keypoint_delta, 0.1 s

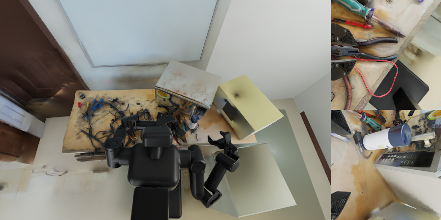R 416 1178 416, -26 59 76, 94 -1 33, 103. L 109 1285 443, 13 99 -10, -79 4 -61, 28. Camera 1329, 2 88 47, 100 -2 0

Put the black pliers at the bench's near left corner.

L501510502503501503496501498
